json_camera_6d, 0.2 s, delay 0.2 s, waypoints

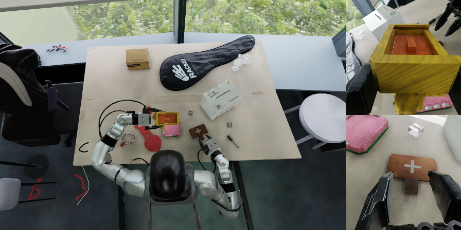R 160 125 990, -44 -60 67, 86 -49 13, 41. L -56 16 883, 95 -3 31, 2 100 4, 62. Camera 1039, 0 -33 -94
{"right": {"position": [0.160, 0.125, 0.990], "rotation": [-0.252, -0.630, -0.735, 0.861, -0.492, 0.127], "gripper": 0.041}, "left": {"position": [-0.056, 0.016, 0.883], "rotation": [0.314, 0.036, -0.949, 0.017, 0.999, 0.044], "gripper": 0.062}}

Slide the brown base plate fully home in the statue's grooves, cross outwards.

{"right": {"position": [0.166, 0.148, 0.998], "rotation": [-0.197, -0.663, -0.722, 0.897, -0.419, 0.140], "gripper": 0.042}, "left": {"position": [-0.056, 0.016, 0.883], "rotation": [0.316, 0.033, -0.948, 0.017, 0.999, 0.041], "gripper": 0.021}}
